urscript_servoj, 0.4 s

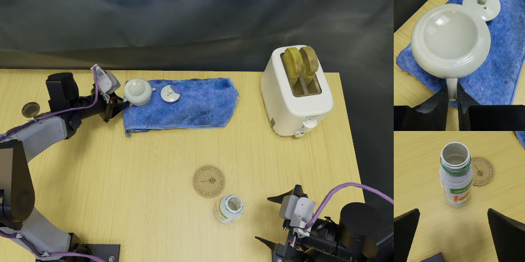R joints 33 18 34 -47 -31 -17, 95 -156 190, 35 83 -44, 92 -38 1, 86. L joints 4 108 57 9 48 34, 442 224 71, 55 -71 -44, -80 -60 -1, 10. Camera 50 -3 818, 37 0 -93, 1 -100 0
servoj([0.5683, 0.3099, 0.5909, -0.8149, -0.5366, -0.2981]) # right
rq_move(2) # right
servoj([0.0665, 1.8891, 1.0015, 0.1646, 0.8435, 0.5915]) # left
rq_move(226) # left

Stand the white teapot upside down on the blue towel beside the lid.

servoj([0.5744, 0.3196, 0.5843, -0.8046, -0.5345, -0.2914]) # right
rq_move(0) # right
servoj([0.0654, 1.8919, 1.0049, 0.1547, 0.8307, 0.5901]) # left
rq_move(255) # left
